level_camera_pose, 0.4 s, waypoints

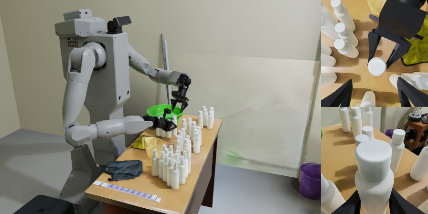R 86 766 1740, 77 36 53, 57 0 -82, 35. L 108 668 1766, -27 82 -50, -87 2 49, 58. Camera 884, 0 34 94, 100 0 0
R522692685577536553557500418035 L527667691473582450413502549058

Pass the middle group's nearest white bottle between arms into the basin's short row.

R522692685577536553557500418023 L523675686472582451413500550056
